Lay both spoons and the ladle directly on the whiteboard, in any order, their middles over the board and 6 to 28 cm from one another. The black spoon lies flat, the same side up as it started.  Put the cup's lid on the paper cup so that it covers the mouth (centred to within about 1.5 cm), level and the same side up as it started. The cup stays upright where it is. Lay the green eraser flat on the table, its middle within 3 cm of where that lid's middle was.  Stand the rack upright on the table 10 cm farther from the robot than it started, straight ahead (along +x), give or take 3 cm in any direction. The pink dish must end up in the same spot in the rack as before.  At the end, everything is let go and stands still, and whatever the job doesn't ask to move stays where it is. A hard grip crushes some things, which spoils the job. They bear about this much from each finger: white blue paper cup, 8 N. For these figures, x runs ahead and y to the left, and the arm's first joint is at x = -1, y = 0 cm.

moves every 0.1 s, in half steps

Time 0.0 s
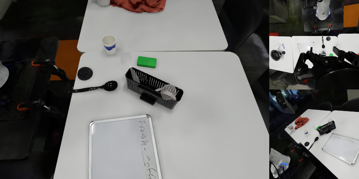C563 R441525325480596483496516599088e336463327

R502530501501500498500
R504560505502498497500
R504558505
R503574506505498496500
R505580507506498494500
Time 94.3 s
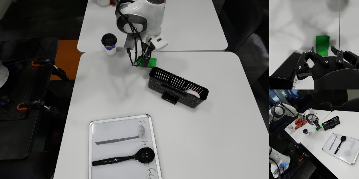C563 R515662376499600501519499598078e422525359

R503524502
R503518502
R504510500
R506502501
R504496500
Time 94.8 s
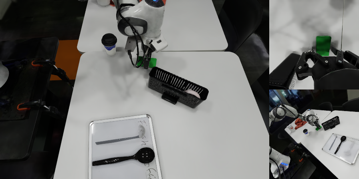C563 R516665376499600500517500599078e423528360

R502494501
R498496499
R497496498
R497498498
R497498498
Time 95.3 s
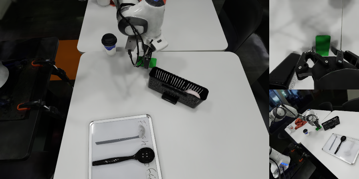C563 R516665376499600500518500598078e423528360

R497498498
R497498498
R497498498
R497498498
R497498498
R497498498
R498496499
R498496499
R498496499
R498496499
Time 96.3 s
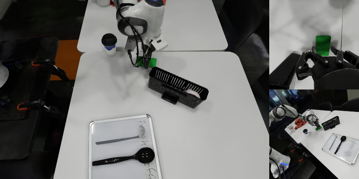C563 R516665376499600500518500598078e423528360

hold
hold
hold
hold
hold
R502500501500500500460
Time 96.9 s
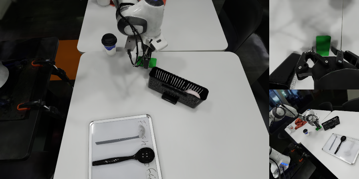C563 R516665376499600500518500598076e423528360

R502500501500500500460
R502500501500500500460
R502500501500500500460
R502500501500500500460
R500502500500500500460
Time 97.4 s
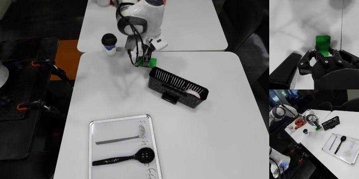C563 R516664376499600500518500598051e423527360

R500502500500500500460
R500502500500500500460
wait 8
R500470500
R497438501
R464412494500510500490
R427392487502518501490
